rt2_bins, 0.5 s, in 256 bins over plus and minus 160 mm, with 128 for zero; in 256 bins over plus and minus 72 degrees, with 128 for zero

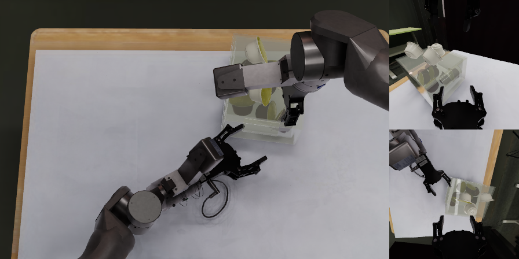R 466 -154 211, 10 7 -99, 99 8 11, 70. L 418 -103 64, 53 -81 -26, -83 -55 0, 70. Camera 98 4 1235, 29 0 -96, 0 -100 0

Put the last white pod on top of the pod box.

0 128 128 128 128 128 128 0 96 143 133 128 128 128 1
